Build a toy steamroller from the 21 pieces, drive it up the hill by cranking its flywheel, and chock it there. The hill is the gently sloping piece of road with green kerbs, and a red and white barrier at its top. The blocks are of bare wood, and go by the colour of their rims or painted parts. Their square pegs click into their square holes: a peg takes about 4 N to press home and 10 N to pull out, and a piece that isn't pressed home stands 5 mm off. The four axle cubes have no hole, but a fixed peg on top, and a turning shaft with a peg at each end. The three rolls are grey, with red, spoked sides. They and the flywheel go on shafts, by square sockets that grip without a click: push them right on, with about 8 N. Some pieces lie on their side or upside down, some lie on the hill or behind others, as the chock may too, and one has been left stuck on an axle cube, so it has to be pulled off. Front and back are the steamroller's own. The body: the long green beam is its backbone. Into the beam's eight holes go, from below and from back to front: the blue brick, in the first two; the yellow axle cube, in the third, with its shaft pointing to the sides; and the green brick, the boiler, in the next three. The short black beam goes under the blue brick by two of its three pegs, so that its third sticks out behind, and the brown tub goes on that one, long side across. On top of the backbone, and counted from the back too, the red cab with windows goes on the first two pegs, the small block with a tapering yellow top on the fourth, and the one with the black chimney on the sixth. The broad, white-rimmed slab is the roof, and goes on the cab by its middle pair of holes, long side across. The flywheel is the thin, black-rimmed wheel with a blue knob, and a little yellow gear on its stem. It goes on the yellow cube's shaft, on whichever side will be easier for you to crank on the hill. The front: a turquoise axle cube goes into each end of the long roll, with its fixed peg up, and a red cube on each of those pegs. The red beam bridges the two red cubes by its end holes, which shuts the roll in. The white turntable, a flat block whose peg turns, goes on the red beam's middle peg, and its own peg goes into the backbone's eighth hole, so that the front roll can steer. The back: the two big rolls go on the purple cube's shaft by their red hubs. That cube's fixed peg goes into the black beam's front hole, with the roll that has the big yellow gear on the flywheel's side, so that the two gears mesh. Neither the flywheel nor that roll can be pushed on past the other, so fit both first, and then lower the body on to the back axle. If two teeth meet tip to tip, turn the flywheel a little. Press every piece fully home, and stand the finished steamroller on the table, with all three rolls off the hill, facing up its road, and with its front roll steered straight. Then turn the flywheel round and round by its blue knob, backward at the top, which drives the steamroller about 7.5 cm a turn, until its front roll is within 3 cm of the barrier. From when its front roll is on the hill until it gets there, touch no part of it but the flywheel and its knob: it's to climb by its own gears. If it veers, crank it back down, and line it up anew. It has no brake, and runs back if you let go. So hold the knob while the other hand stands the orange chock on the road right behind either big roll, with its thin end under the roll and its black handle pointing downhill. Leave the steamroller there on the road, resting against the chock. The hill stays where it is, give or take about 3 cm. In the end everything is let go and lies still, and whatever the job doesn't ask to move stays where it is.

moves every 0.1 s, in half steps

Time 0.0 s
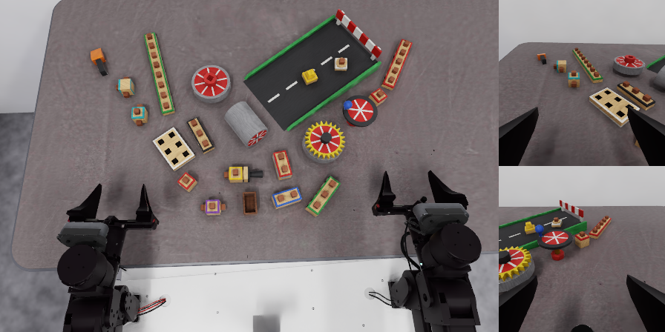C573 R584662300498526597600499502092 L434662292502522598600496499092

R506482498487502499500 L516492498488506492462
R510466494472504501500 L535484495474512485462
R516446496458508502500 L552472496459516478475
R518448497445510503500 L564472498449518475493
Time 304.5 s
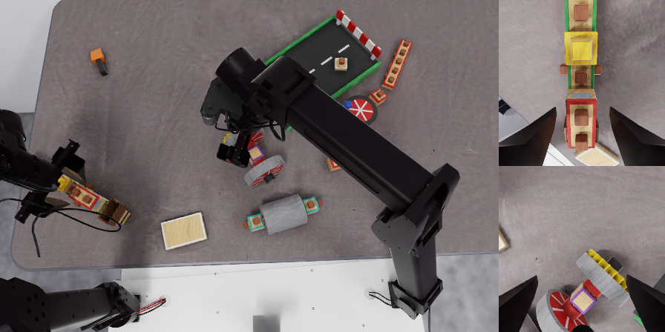C573 R493656319466594506529505596091 L408665290510599496547499588054

R599488559491536484500 L503506492
R603490557491536484500 L505504491
R605494552491536482500 L505504491495500498500
R608498547491536482500 L505504491
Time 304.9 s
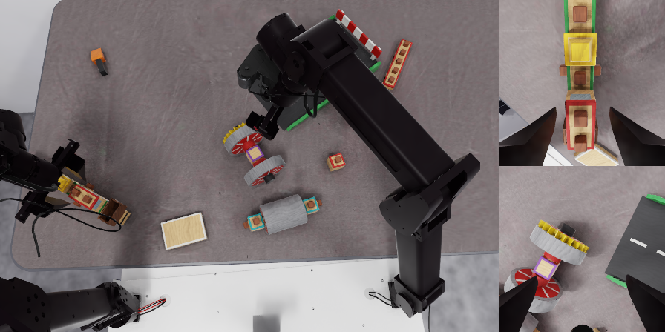C573 R512653331475596509550505586091 L408665290510599496547499588054

R609502540489538483500 L503504492
R610506537490538485500 L501504493
R612510532490538485500 L500502496
R615512529490536485500
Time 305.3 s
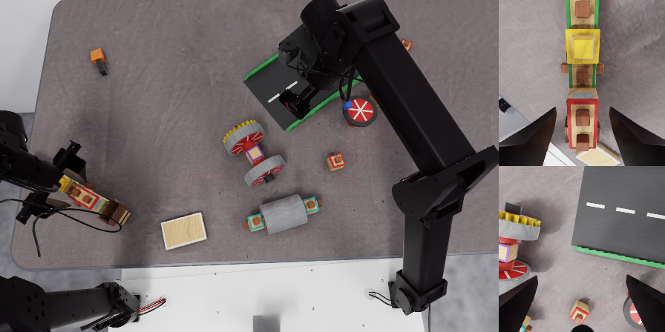C573 R532653340484598509570505571091 L409666289511599494547500588054

R615514522490536485500
R615516518490536485500
R615520512490538485500
R615522507488538486500
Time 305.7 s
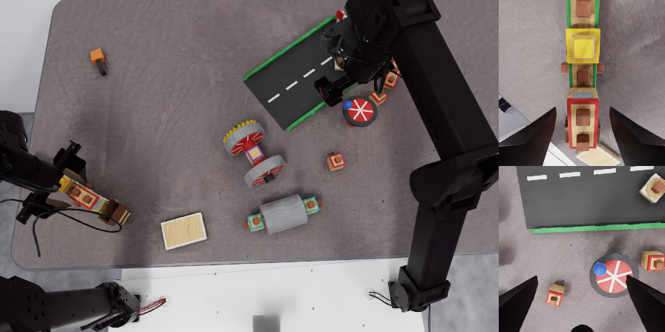C573 R554656344493600506585503553091 L409666289511599494547500588054

R602530502488534487500
R588538499491528489500
R548548496495516493500
R516546498500506496500
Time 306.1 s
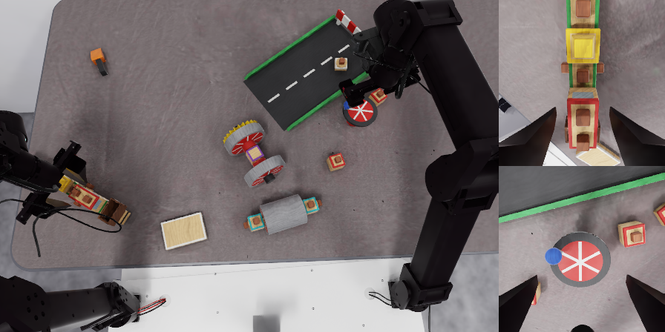C573 R568665344499600500592501539091 L409666289511599494547500588054

R503524501
R499504503
R500494500
R503494497
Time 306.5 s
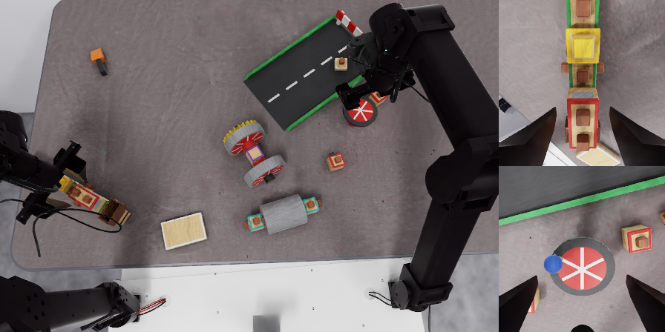C573 R567667344499600501592501539091 L409666289511599494547500588054

R505494496
R503494497
R503496497
R501498497
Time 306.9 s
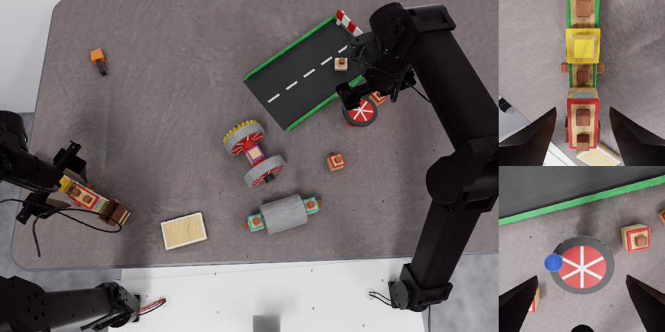C573 R567667344499600501592500539091 L409666289511599494547500588054

hold
hold
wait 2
R501518497 L502514499
R502532495 L504526498
